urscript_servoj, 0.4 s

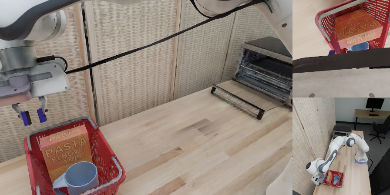R joints 20 46 34 -74 -5 99 -65, 454 504 224, -40 2 -92, -33 -94 12, 27. Camera -77 519 560, 72 -47 -51, -55 -84 1
servoj([0.3509, 0.8045, 0.5854, -1.2909, -0.0868, 1.7312, -1.1262])
rq_move(171)

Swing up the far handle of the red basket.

servoj([0.4756, 1.1576, 0.5975, -0.7569, -0.1360, 1.4761, -1.4500])
rq_move(172)
